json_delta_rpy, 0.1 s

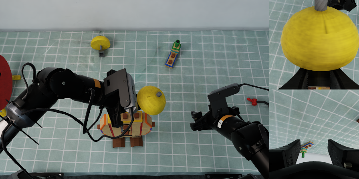R 225 -212 152, 54 20 -82, -35 94 0, 54. L 207 -2 276, 7 -71 -70, -99 -14 4, 22. Camera -7 -3 852, 40 0 -92, 1 -100 0

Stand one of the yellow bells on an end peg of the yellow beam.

{"right": {"grip": 0.56}, "left": {"position": {"x": -1.7, "y": 0.5, "z": -5.2}, "rotation": {"roll": 0.4, "pitch": 0.0, "yaw": -0.5}, "grip": 0.00}}
